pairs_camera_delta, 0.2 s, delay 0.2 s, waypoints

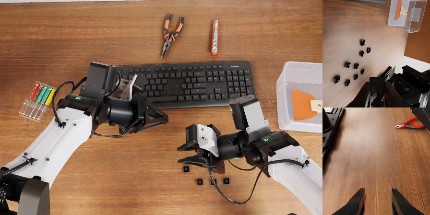R 52 114 772, -88 23 42, -2 -90 43, 27. L 0 27 788, 86 15 49, 51 -40 -76, 15. Camera 897, 1 -36 -93

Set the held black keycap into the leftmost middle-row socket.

R: position x=+6 y=+6 z=+21 rotation rx=+6.5 ry=+17.8 rz=-7.3 grip=-1 | L: position x=+0 y=-36 z=+42 rotation rx=+3.2 ry=-19.2 rz=+8.1 grip=-3
